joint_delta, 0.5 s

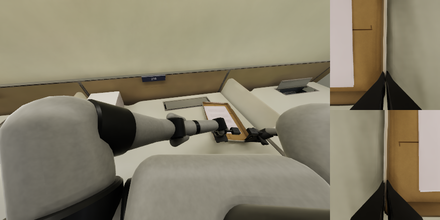R joints -15 59 -15 -40 -5 -52 -73, 351 -501 31, 2 45 -89, 100 -5 0, 3. L joints -25 -33 -78 -42 4 43 -27, 360 -327 30, -2 -46 -89, -100 6 0, 3. Torso joints 650. Base. Camera 63 62 642, 69 0 -72, 0 -100 0

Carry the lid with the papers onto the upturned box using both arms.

R457567334454603526548497 L468529496426541550500497 B500500500
